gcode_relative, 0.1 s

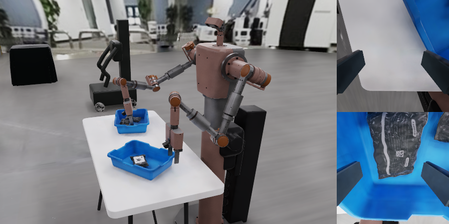R 503 -284 68, -16 7 -99, -23 -97 -3, 78. L 458 416 135, 3 0 -100, 1 -100 0, 78. Camera 943 1677 868, -32 -88 -34, -94 34 0

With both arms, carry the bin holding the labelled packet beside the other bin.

T1 G91 G1 X2.7 Y7.5 Z11.9
T2 G91 G1 X0.0 Y0.0 Z0.0 A0.0 B0.0 C0.0 S77.1
